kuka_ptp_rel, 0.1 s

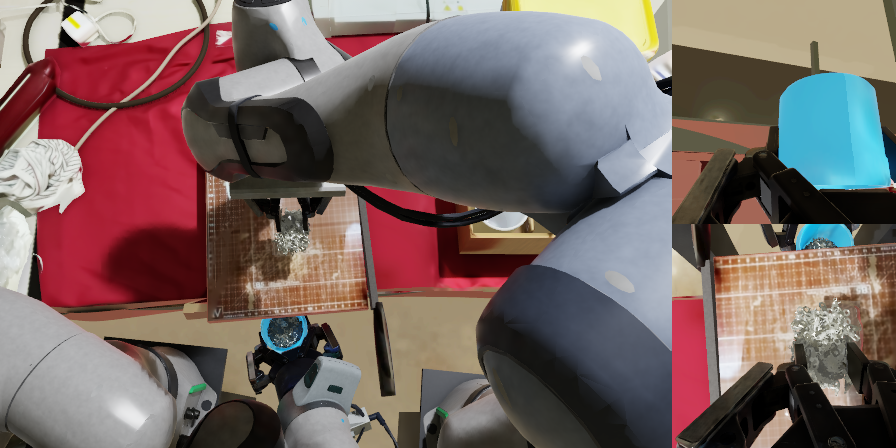R joints 20 3 23 -138 14 121 26, 254 64 127, -39 -5 -92, -14 99 1, 35. L joints -25 -77 -128 -163 -68 122 -93, 118 70 -12, 67 34 -66, -45 89 0, 72. Camera -1 -26 907, 31 3 -95, 10 -100 0

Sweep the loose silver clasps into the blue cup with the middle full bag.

R: PTP_REL {A1 -0.14, A2 0.04, A3 -0.14, A4 0.27, A5 0.00, A6 -0.11, A7 -0.33}
R: GRIP(0.0)
L: GRIP(31.4)
